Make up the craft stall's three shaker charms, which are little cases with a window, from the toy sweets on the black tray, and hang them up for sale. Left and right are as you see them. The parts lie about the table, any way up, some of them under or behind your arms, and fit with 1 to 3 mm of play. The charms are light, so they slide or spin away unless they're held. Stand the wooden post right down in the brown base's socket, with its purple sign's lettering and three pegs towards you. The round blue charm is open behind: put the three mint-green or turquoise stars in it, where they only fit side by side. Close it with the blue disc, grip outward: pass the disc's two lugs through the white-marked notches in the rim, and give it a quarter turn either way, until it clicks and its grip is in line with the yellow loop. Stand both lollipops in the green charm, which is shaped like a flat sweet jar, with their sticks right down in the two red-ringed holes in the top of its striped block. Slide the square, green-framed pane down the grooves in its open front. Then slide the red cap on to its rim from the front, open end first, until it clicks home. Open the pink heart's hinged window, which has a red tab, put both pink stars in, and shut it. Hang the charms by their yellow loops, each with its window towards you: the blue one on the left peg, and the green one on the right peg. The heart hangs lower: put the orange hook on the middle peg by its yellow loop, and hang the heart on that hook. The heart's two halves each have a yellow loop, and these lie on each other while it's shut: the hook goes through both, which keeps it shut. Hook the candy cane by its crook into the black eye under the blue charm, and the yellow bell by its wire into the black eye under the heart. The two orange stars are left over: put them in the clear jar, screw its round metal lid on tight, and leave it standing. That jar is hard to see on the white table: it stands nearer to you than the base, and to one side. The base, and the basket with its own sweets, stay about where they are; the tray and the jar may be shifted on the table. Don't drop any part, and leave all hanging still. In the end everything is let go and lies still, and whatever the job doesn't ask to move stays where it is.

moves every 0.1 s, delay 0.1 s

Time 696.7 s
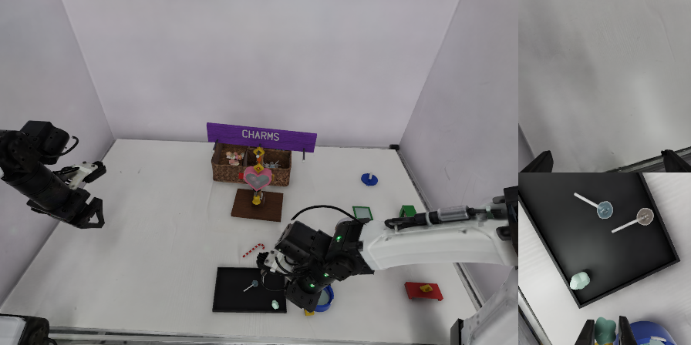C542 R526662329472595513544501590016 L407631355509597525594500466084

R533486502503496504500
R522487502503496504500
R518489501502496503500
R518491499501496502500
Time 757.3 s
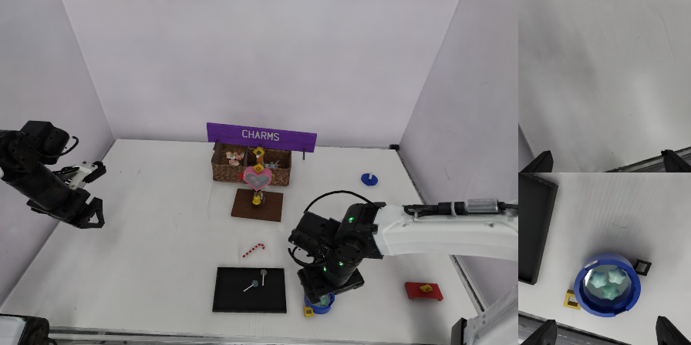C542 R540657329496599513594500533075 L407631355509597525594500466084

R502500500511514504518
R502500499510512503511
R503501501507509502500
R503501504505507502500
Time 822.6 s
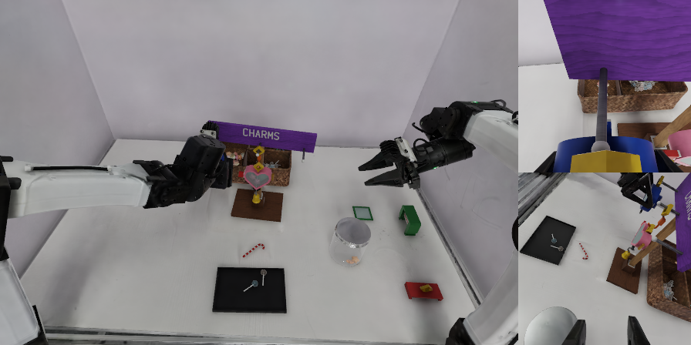C542 R561610372414550502482465592030 L475621396511543589599501488068

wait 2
L500502497499501501490
L501501494
L501501493498502501490
L500501491498503501490
L498501490497503501490
L498501490497503501490
L498501490497503501490
L497501490498503501490
L497501490498502502490
L496502491498502502490
L496502491498502502490
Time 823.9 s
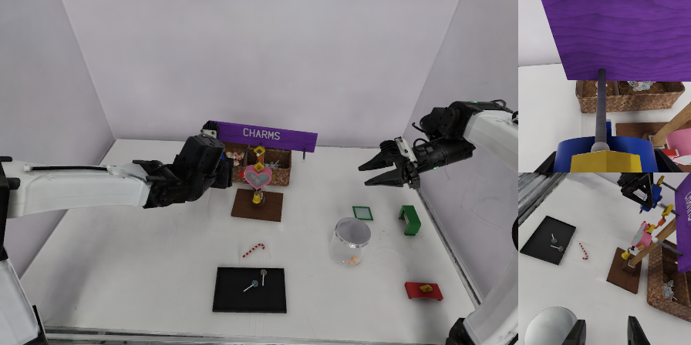C542 R561610372414550502482465592030 L476621396512544589599500487068

L496502491498502502490
L497501493
L499500496
hold
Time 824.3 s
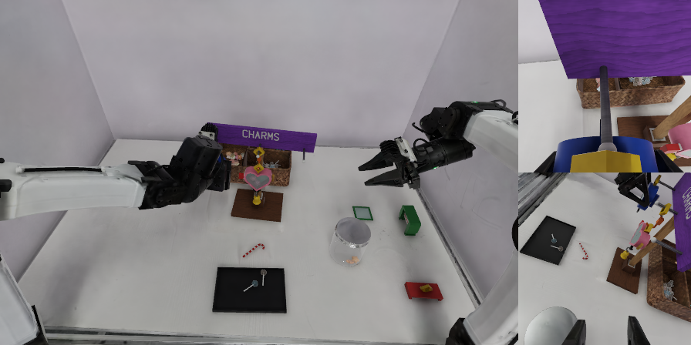C542 R561610372414550502482465592030 L475621394513546588599501485068

hold
hold
hold
hold
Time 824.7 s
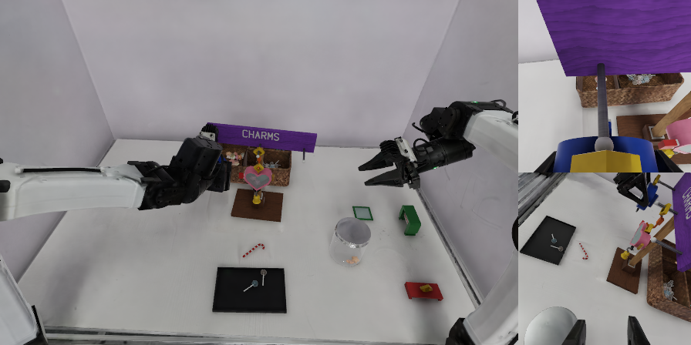C542 R561610372414550502482465592030 L475621393513546588599502484068

hold
hold
hold
hold
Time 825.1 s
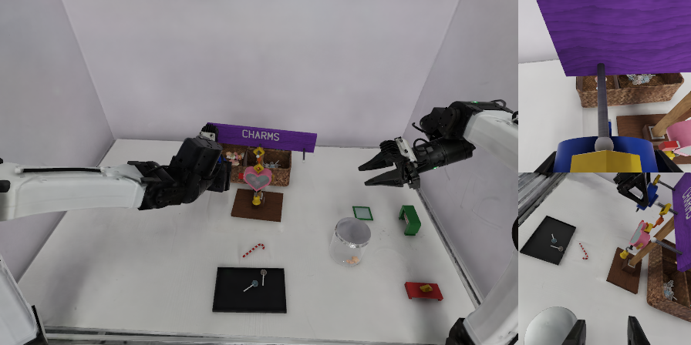C542 R561610372414550502482465592030 L475621393513546588599502484068

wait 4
L500499498501498499490
L499498496502496499490
L499498496502496499490
L499497498502497498490
L498497501501497498490
L497496502501497497490
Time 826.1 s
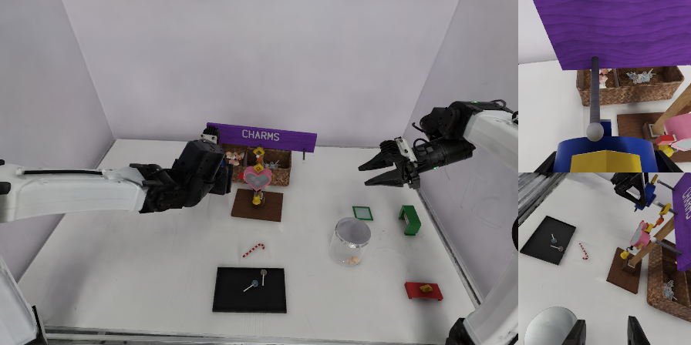C542 R561610372414550502482465592030 L475622392511545588599504485068

L498496502501497497490
L498496502501498497490
L499496502501498497490
L499497502
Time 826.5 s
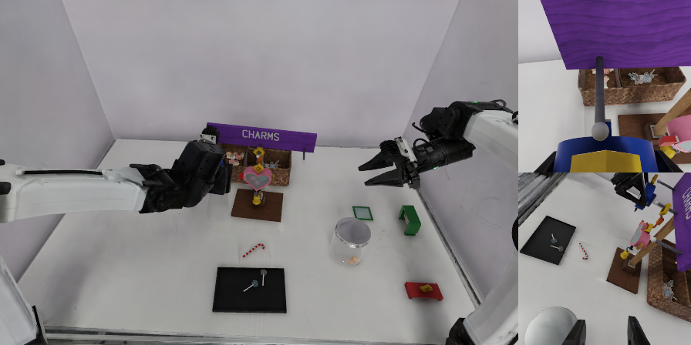C542 R561610372414550502482465592030 L475622392511545589599503487068

L500497502
L500497501
L500497501
L500498501
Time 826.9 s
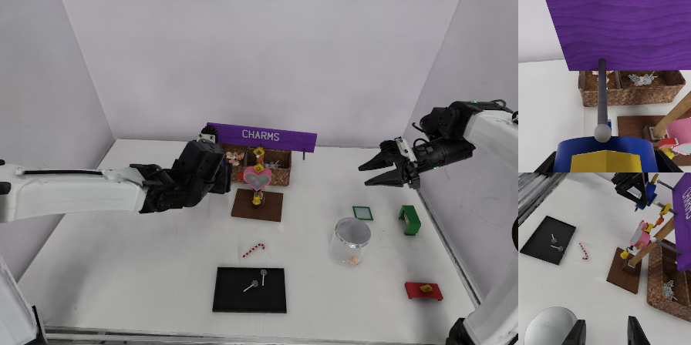C542 R561610372414550502482465592030 L475621392511544589599501488068

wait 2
L499498502
L497498505500498500490
L498498505
L499498506
L499498507
L500498508
L501498508
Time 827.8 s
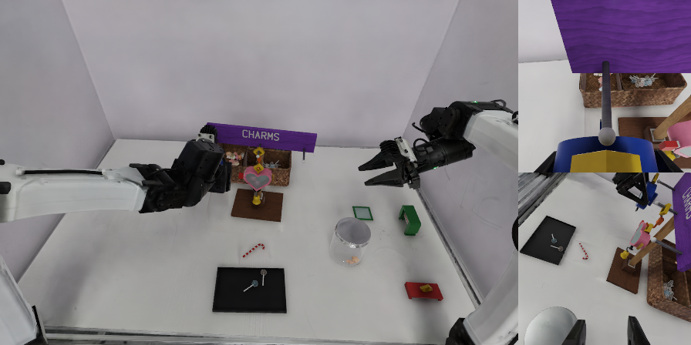C542 R561610372414550502482465592030 L474621393510544589599501489068

L503498508
L504498509
L504498509
L505499510
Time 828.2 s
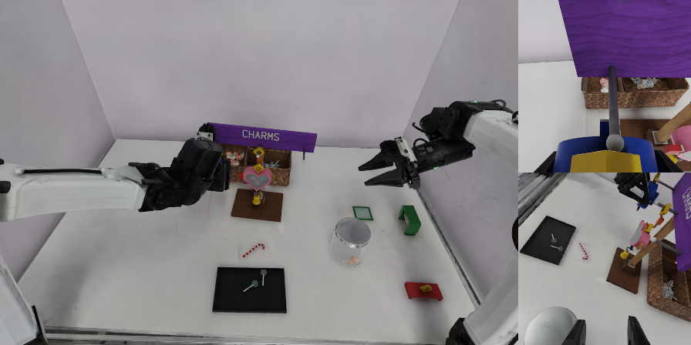C542 R561610372414550502482465592030 L474620394509543590599500490068

L505501510
L506502509
L506503508
L506505507
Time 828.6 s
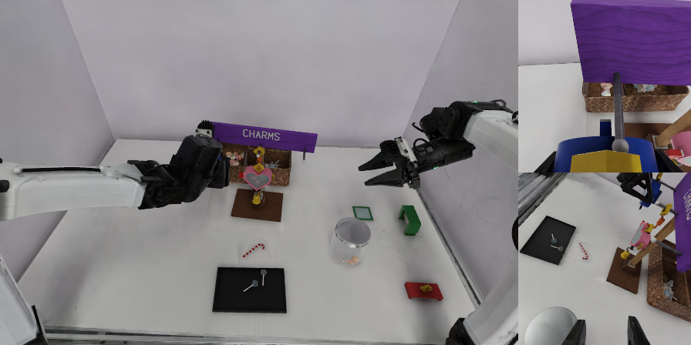C542 R561610372414550502482465592030 L473619394509543590600500490068

L506505507
L506506505
L504506502
L503505500499502502490
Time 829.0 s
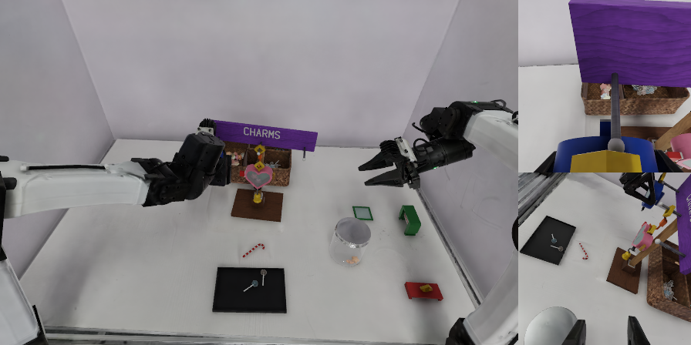C542 R561610372414550502482465592030 L474619396509543590600500490068

L501503499
L501502499
hold
hold
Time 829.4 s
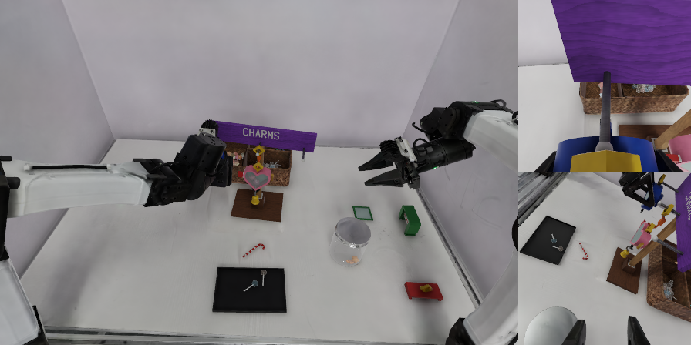C542 R561610372414550502482465592030 L475620396509543590599501489068

hold
hold
hold
hold
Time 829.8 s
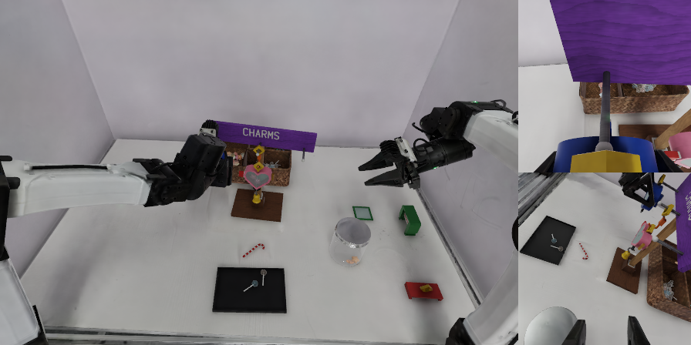C542 R561610372414550502482465592030 L475620396510543590599501489068

hold
hold
hold
hold
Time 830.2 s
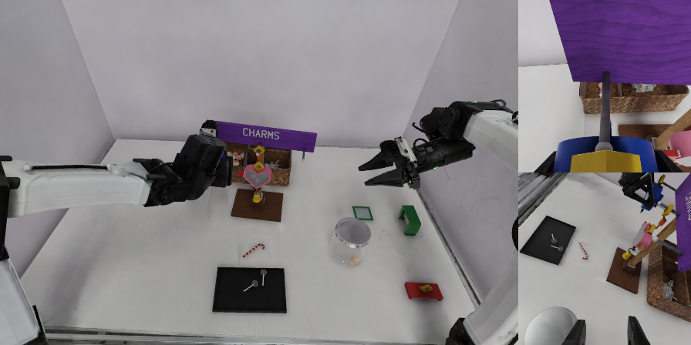C542 R561610372414550502482465592030 L475620396510543590599501489068

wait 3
L500501497499501500490
L501501494498502500490
L502501493498503500490
L500501492498504501490
L499500490497504501490
L498499491498504501490
L497499491498503501490
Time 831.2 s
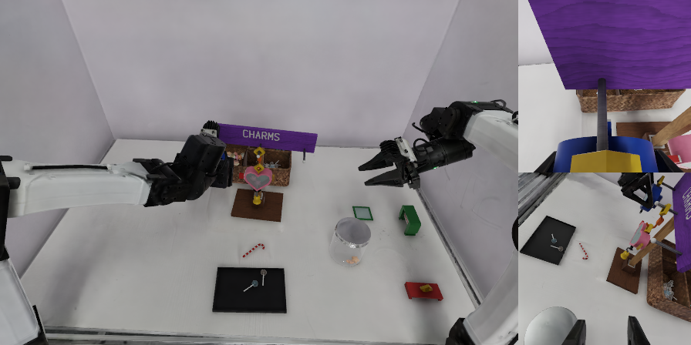C542 R561610372414550502482465592030 L476621396512545589599501487068

L497498492
L497498492
L497498492
L497498492
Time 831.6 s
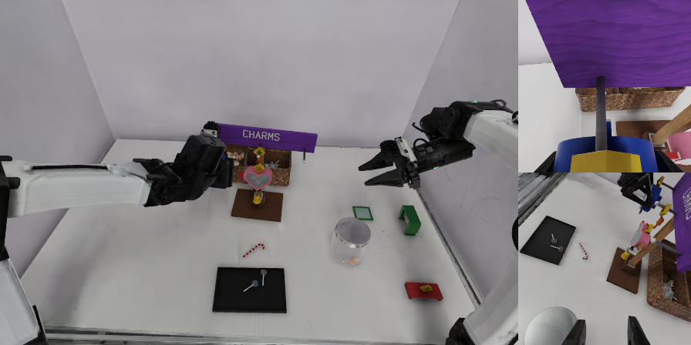C542 R561610372414550502482465592030 L476621396512545588599501486068

L497498493
L498497495
L499496498
L500497499
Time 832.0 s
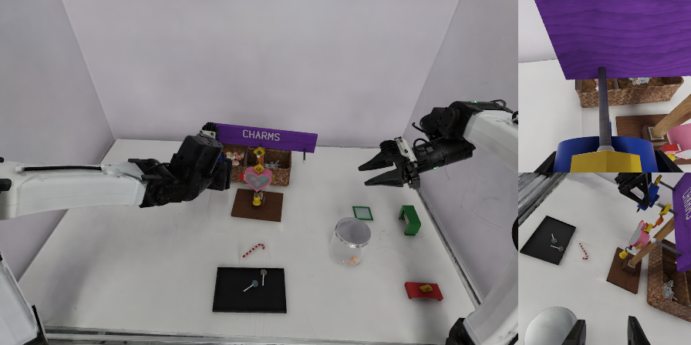C542 R561610372414550502482465592030 L475621394513547587599501484068

hold
hold
hold
hold
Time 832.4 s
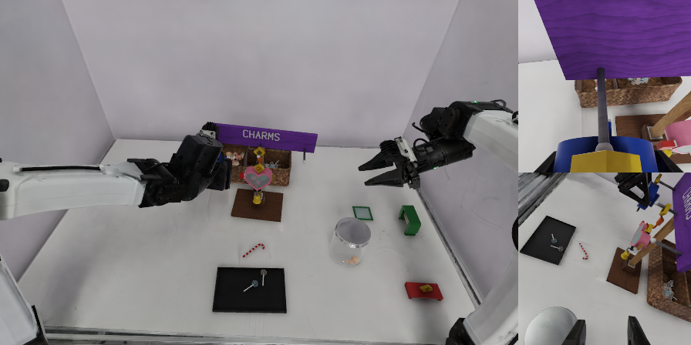C542 R561610372414550502482465592030 L475621393514547587599501484068

hold
hold
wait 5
L499501499501497500490
L499503497502496500490
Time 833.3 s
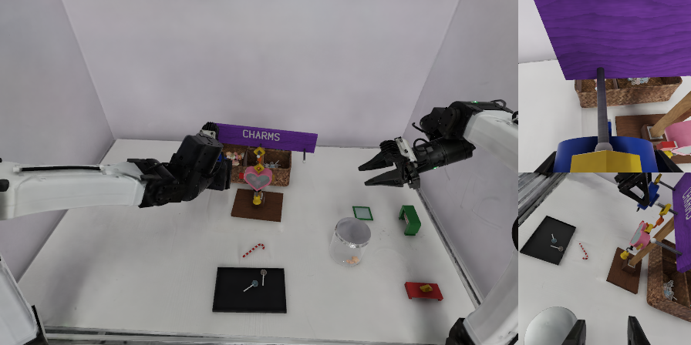C542 R561610372414550502482465592030 L475620393513546588599502484068

L499505495503495499490
L500505497502496499490
L499501500502496498490
L500497503502497497490
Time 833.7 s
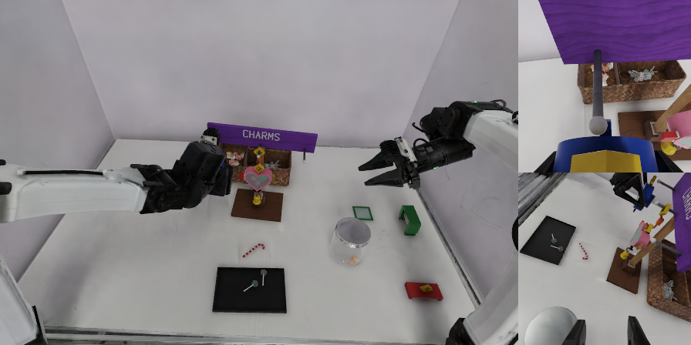C542 R561610372414550502482465592030 L475622391510546588599504486068

L500497504502497497490
L501498503501498497490
L501498503501498497490
L501499503501499497490
